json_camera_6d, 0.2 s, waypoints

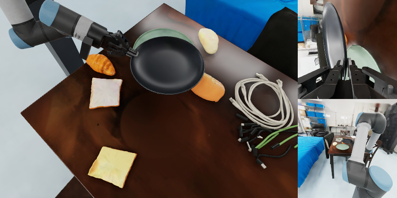R -59 -162 689, 88 38 28, -41 32 85, 7. Camera 652, 0 -45 -89
{"arm": {"position": [-0.059, -0.162, 0.689], "rotation": [-0.235, 0.867, -0.439, -0.411, 0.321, 0.853], "gripper": 0.007}}

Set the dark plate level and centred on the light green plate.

{"arm": {"position": [-0.060, -0.222, 0.720], "rotation": [-0.326, 0.845, -0.425, -0.403, 0.283, 0.871], "gripper": 0.000}}
